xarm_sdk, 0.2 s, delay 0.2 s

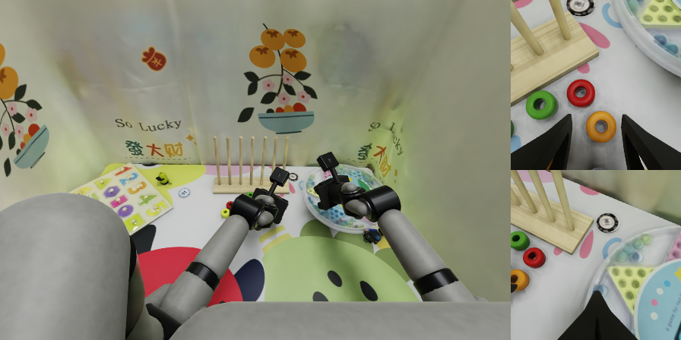R 555 -128 86, 67 35 -66, 47 -88 0, 0. L 537 -10 39, 59 -38 -71, -55 -84 -1, 41. Base. Camera 67 60 667, 70 0 -71, 0 -100 1
right.set_servo_cartesian([555.5, -128.2, 85.8, 179.8, -49.0, 28.3])
right.set_gripper_position(0)
left.set_servo_cartesian([536.5, -9.6, 39.0, -179.5, -44.9, -33.6])
left.set_gripper_position(384)
base.move(0.0, 0.0, 0.0)

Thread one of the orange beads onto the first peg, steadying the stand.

right.set_servo_cartesian([555.5, -128.2, 85.8, 179.7, -48.9, 28.4])
left.set_servo_cartesian([536.6, -14.6, 21.2, -179.2, -45.0, -34.0])
left.set_gripper_position(376)
base.move(0.0, 0.1, 0.0)
